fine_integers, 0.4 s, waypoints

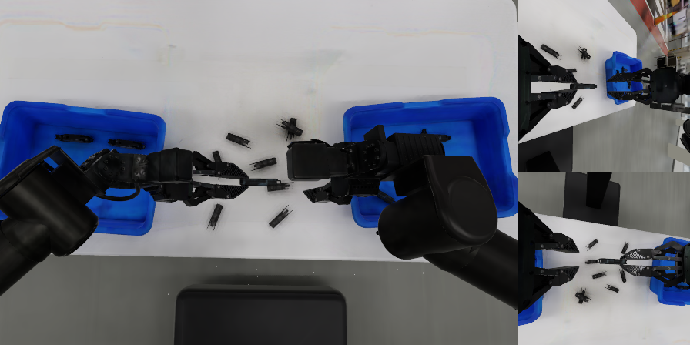R 390 -87 123, -3 34 -94, 100 6 -1, 29. L 389 44 114, 2 -79 -62, -100 -1 -1, 13. Camera 300 8 851, 14 0 -99, 2 -100 0
39003,-8741,12277,-19641,-20811,-3444,2921,38854,4424,11362,16911,-16779,8350,1314

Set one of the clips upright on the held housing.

39290,-5332,7934,-19145,-21280,-3386,3016,38728,8953,11466,16874,-16753,8325,0
